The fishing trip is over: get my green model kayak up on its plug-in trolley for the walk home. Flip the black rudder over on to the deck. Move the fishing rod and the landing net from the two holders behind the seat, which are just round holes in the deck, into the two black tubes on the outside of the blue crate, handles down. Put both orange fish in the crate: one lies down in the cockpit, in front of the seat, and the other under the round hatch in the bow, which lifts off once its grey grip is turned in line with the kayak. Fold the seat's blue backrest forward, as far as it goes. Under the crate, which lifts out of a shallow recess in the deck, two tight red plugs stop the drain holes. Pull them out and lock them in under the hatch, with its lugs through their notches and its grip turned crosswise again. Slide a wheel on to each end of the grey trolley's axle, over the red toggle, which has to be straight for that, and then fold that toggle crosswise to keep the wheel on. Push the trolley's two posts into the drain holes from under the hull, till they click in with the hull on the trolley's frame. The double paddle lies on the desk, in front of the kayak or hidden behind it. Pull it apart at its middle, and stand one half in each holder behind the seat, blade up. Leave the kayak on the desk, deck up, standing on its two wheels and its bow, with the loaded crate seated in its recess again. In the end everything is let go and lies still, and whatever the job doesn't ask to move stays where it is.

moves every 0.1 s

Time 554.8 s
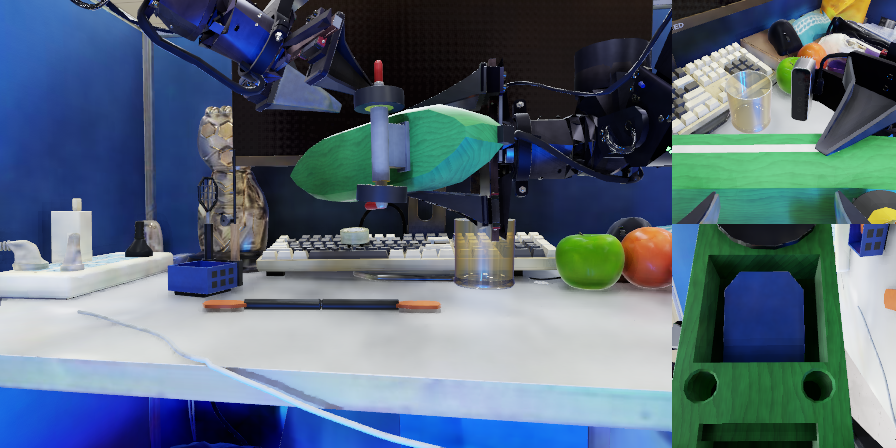C502 R517487377402502519500599489076 L505475377579537548555491417056

R500483499508499500490
R500483499508499500490
R500483499509499500490
R500481499510499501490
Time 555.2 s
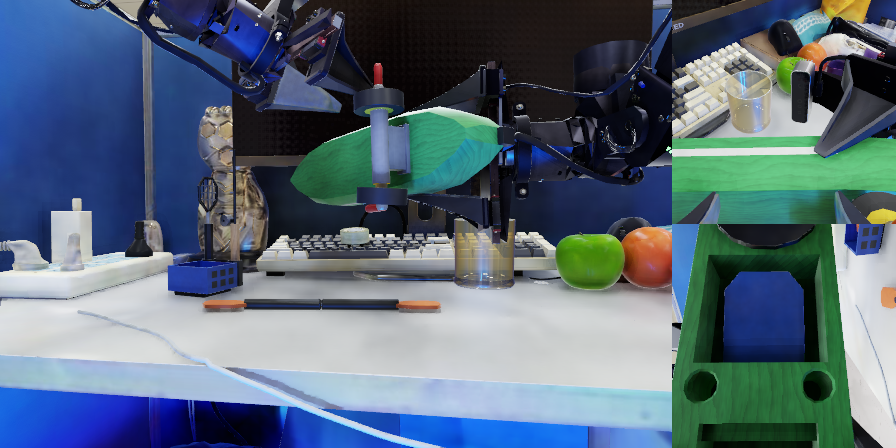C502 R517487377402503519500599487076 L505475377579537548555491417056

R500481499510499501490
R500481499510499501490
R500482499509499500490
R500483499509499500490
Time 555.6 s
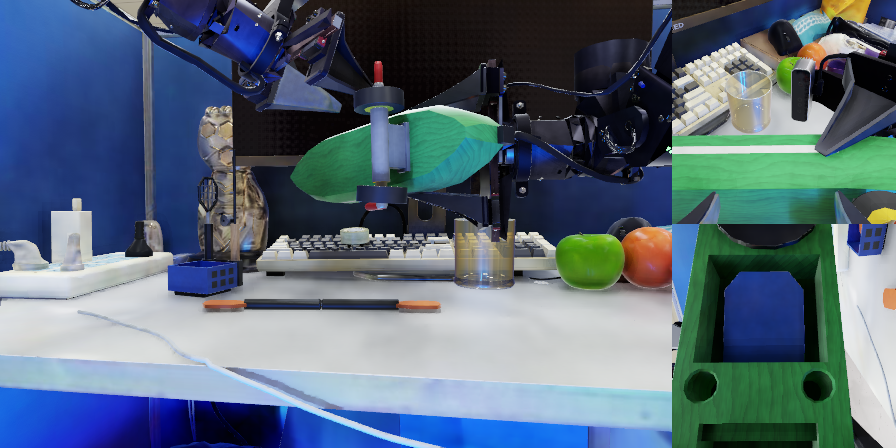C502 R517487377402502519500599488076 L505475377579537548555491417056

R500483499509499500490
R500481499510499501490 L500492499
R500481499510499501490 L500483498
R500481499510499501490 L501477497
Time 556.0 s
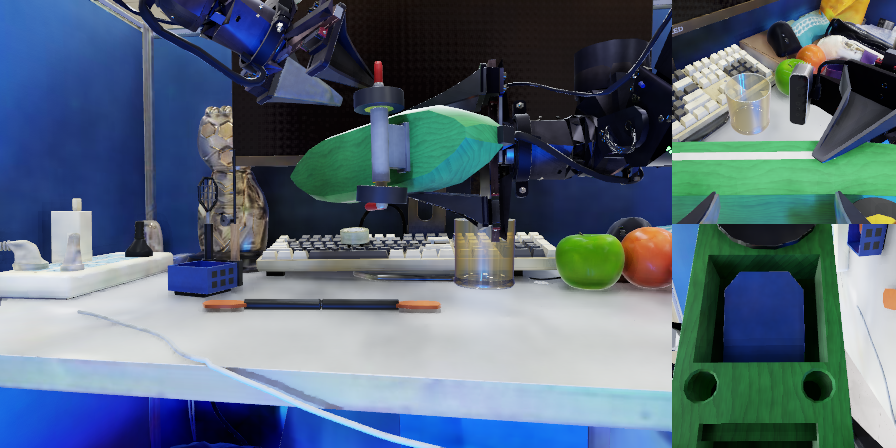C502 R517487377402502519500599488076 L506472377579537548555490417056

R500482499509499500490 L500474496501500500500
R500483499509499500490 L499482498
R500483499509499500490 L498492499
R500481499509499501490 L504498491
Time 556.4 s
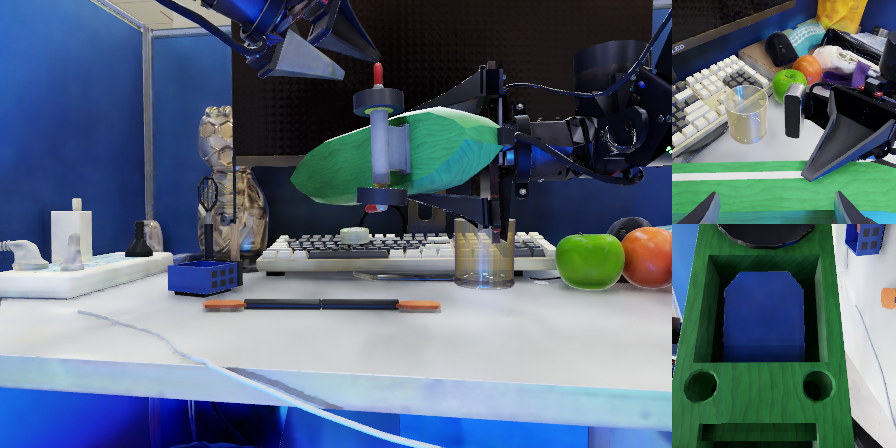C502 R517487377402503519500599488076 L506467376580537548554491417056

R500481499509499501490 L510498483
R500481499509499501490 L512499480
R500482499510499501490 L509502484
R500482499510499500490 L503509492
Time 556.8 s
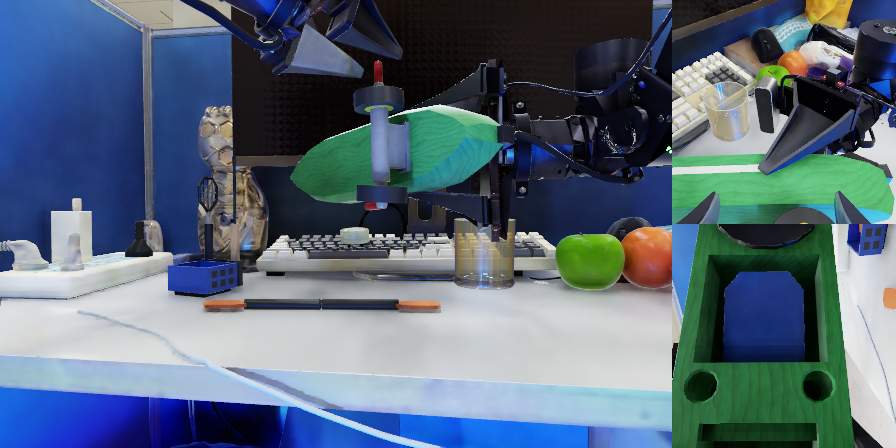C502 R517487377402502519500599488076 L510468369580538547553491416056

R500482499509499500490 L500513497
R500483499509499500490 L499508500
R500481499510499501490
R500481499510499501490 L495497508
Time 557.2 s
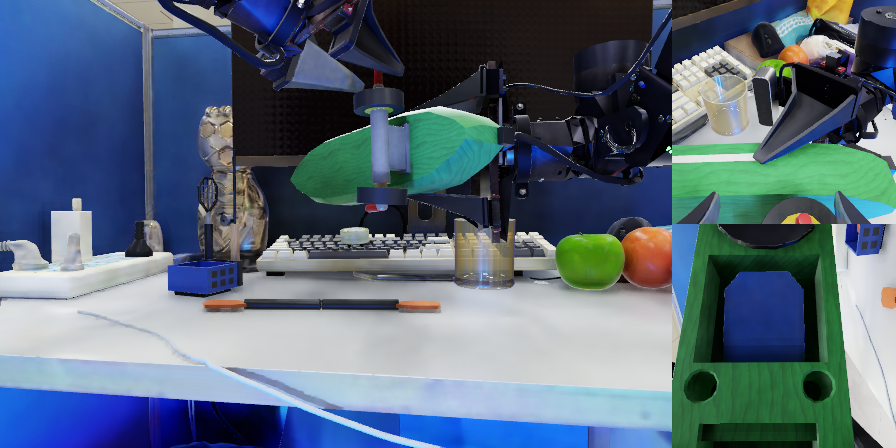C502 R517487377402502519500599488076 L510471369580537548554492416056

R500481499510499501490 L491499514
R500482499509499500490 L488500518
R500483499509499500490 L489502516
R500483499509499500490 L491503512
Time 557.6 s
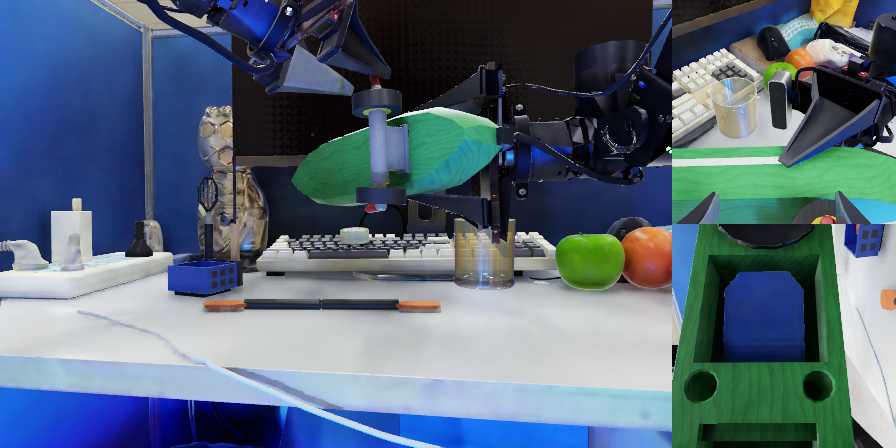C502 R517488377402503520500599487076 L508471373581537547553491416056

R500481498510498501490 L494501508
R500480497510498501490 L495501506
R500480497510498501490 L496505504
R500482497510498501490 L496509504
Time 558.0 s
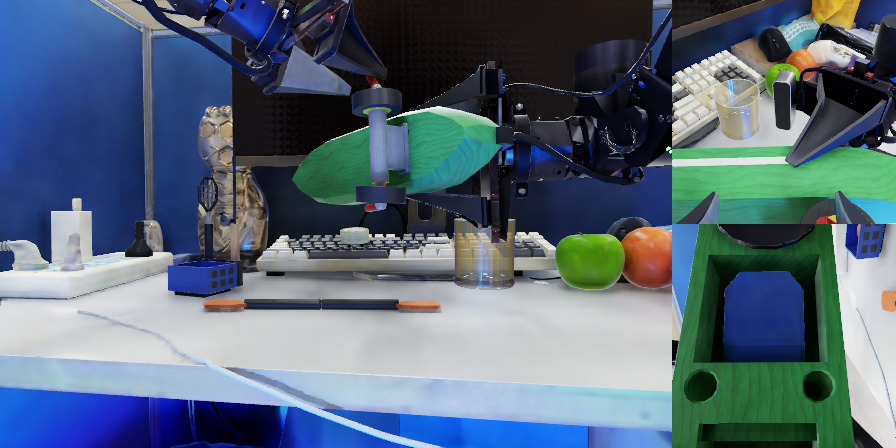C502 R517487377402503520500599487076 L507471374581536547553491416056

R500481497510498501490 L496510504
R500481498510498500490 L495511504
R500482498510498500490 L495512505
R500482498509498500490 L494511506
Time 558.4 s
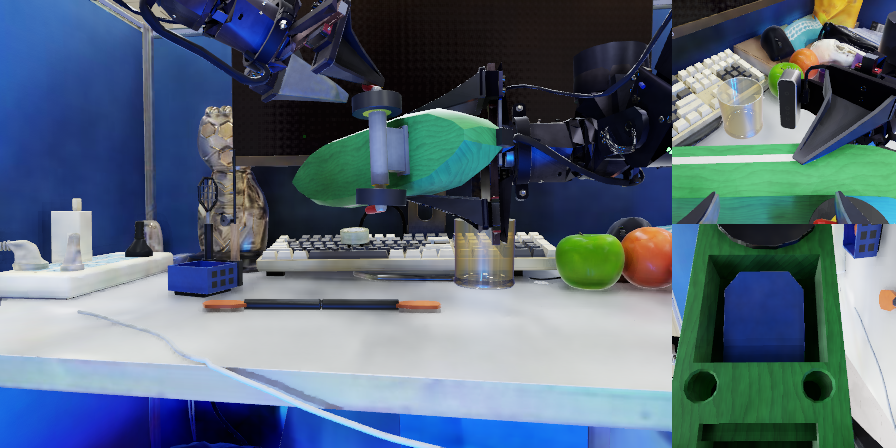C502 R518488377402503520500599487076 L507473375580536548554491416056

R500480498510498501490 L493509507
R500479498510498501490 L494507506
R500479498511498501490 L497504503
R500480498511498501490 L498504502
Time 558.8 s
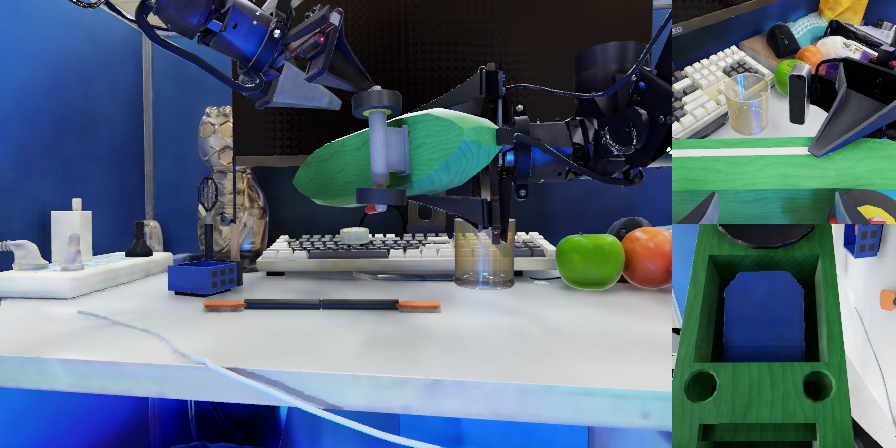C502 R518488377402503520500599487076 L505474377580536548554491416056

R500480498510498501490 L499504501
R500480498510498501490 L498505501
R499481498510498501490 L498505502
R500481498510498501490 L498505502
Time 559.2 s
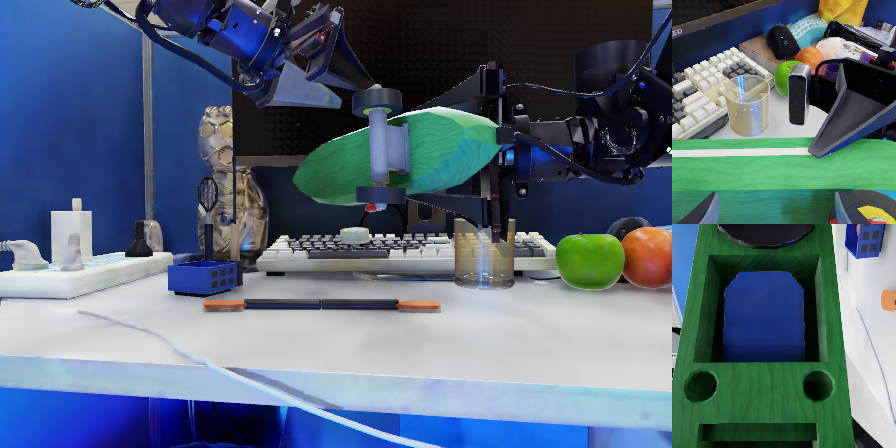C502 R518487377402502520500599487076 L505474377580536548554491416056

R500481498510498500490 L498505501
R500481498510498500490 L498506501
R500481498510498500490 L498506501
R500480498510498501490 L498504501
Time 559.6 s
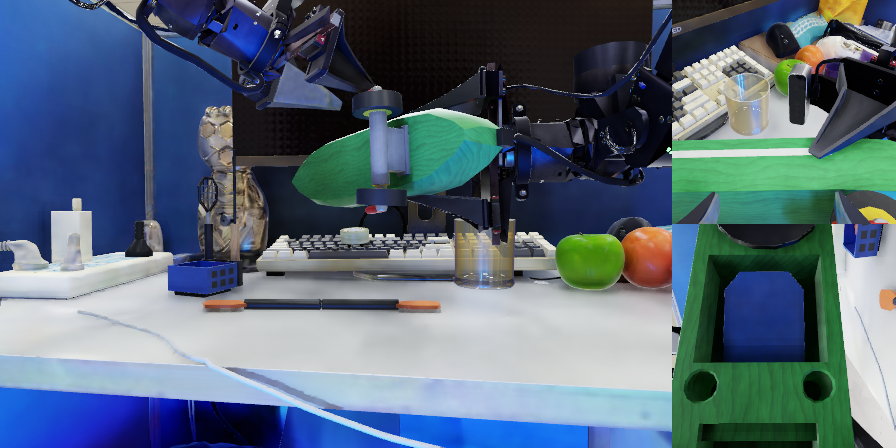C502 R518488377402503520500599487076 L505474377580536548554491416056

R500480498510498501490 L498504501
R499480498510498501490 L498504501
R500480498510498501490 L498505501
R500480498510498501490 L498504501
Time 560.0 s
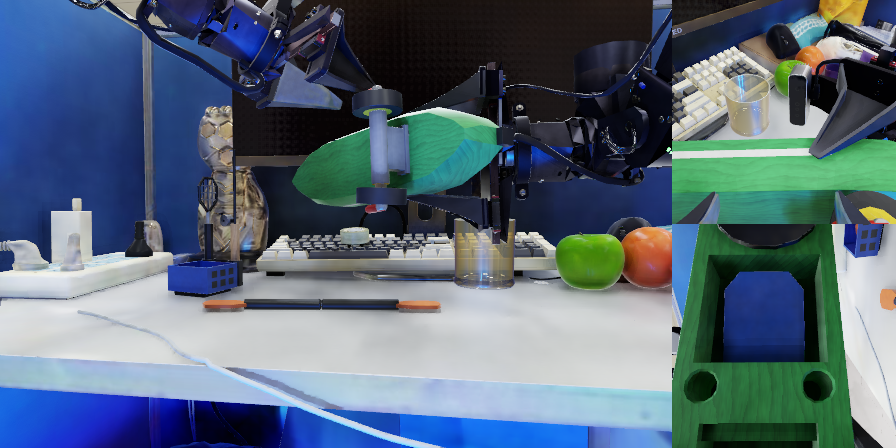C502 R518488377402503520500599487076 L505474377580536548554491416056

R500480498511498501490 L493494497
R500480498511498501490 L488485494498500501500
R500481498510498500490 L476483488499499500500
R500482499509498500490 L469482484500498499500
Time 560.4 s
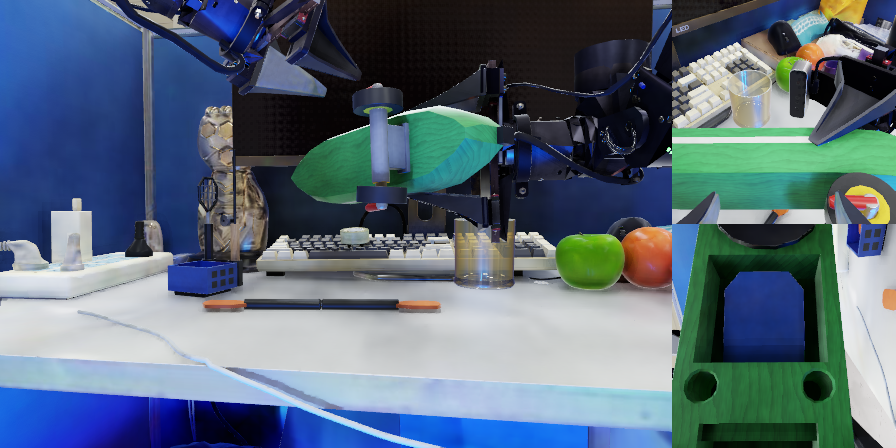C502 R517487377402503519500599487076 L500470374579537549556490417056

R500482499509498500490 L475487486
R500480499510499501490 L474498490501494500500
R500481499510499501490 L470507490501490501500
R500481499510499501490 L463507493502485501500
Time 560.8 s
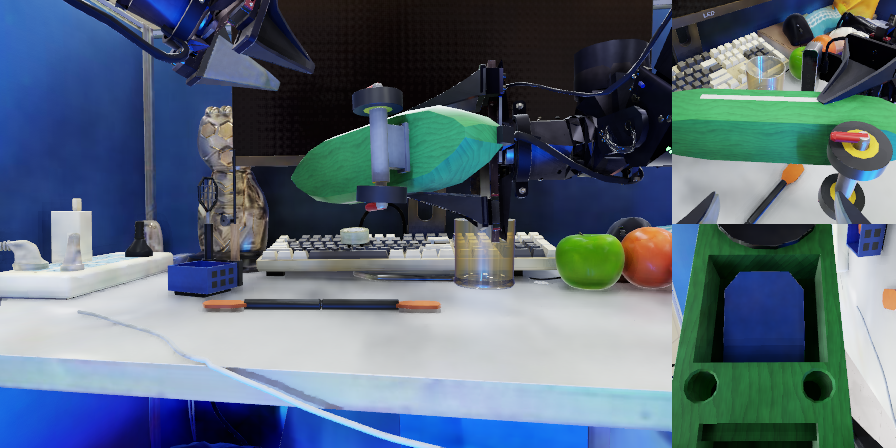C502 R517487377402502519500599488076 L489471369574539555562491422056

R500482499509499500490 L461504495503484500508
R500483499509499500490 L461505495503484499508
R500482499509499500490 L461506495502484499505
R497482496514496498490 L461506495502484500505
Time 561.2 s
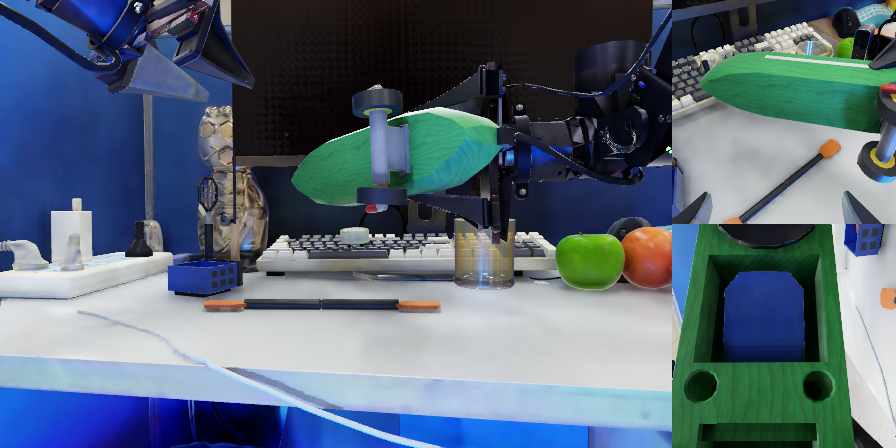C502 R517488377402503519501599487076 L475475366562538569576493435064

R495483494518493495490 L461506495502484500500
R492482492521490494490 L461507495503484500500
R491482490522489494490 L461508495503484500500
R492483489521488494490 L461507495502484499500
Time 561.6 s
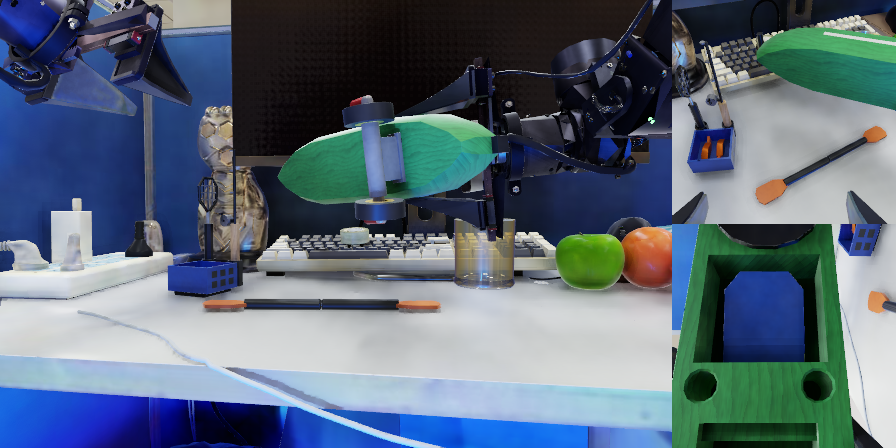C502 R515489376401510513511599500076 L461479363547538580587496451067

R492483487520488494490 L461507494502484499500
R492482486520487495490 L460508494502484500508
R491482486520487496490 L460508494502484500508
R492482487520487497490 L460508494503484500500
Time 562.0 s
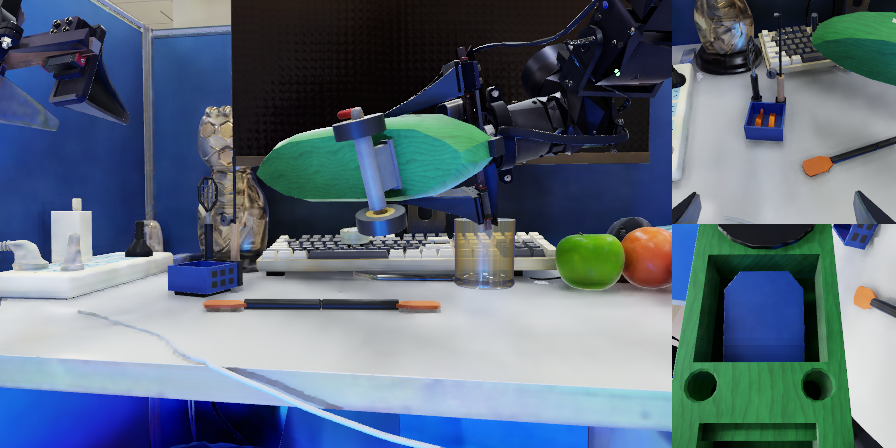C502 R512488374402521505522596518076 L447483360531537588595497468075

R491485486520485496490 L475503497502489500500
R489486485521484495490 L489499500502495499500
R487484483522483496490 L498497501
R486482483521483497490 L499498500
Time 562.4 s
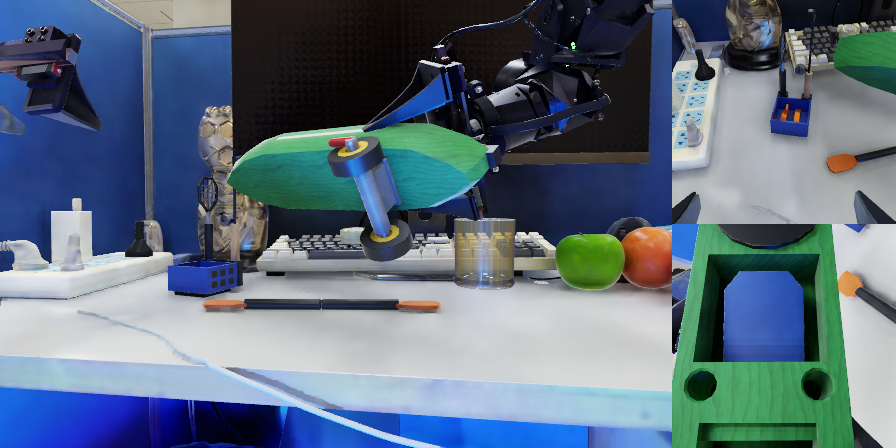C502 R509491371407537496533586540076 L442483360525536590597498474075

R486481485521483498490
R486480486520484498490
R486481487519485498490 L499498501
R485481487519485498490 L499498501
